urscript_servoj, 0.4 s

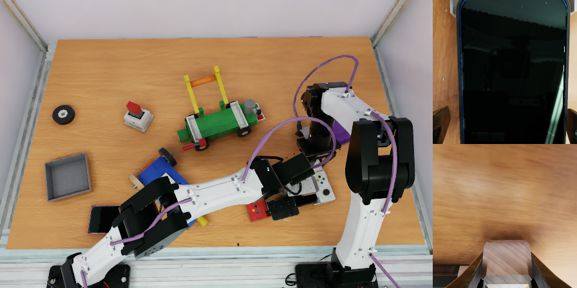R joints 4 125 87 -76 4 -9, 300 -295 19, -41 -10 -91, 24 -97 0, 32. L joints -66 136 108 -40 4 12, 213 -192 24, 9 -37 -93, -98 -21 -1, 92. Camera 0 -3 863, 40 -1 -92, -1 -100 1
servoj([0.0614, 2.1730, 1.5136, -1.3332, 0.0621, -0.1501]) # right
rq_move(167) # right
servoj([-1.1527, 2.3728, 1.8764, -0.6960, 0.0741, 0.2034]) # left
rq_move(2) # left

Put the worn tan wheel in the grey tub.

servoj([0.0662, 2.1680, 1.5059, -1.3312, 0.0419, -0.1262]) # right
rq_move(207) # right
servoj([-1.1535, 2.3740, 1.8899, -0.6810, 0.0855, 0.1979]) # left
rq_move(0) # left
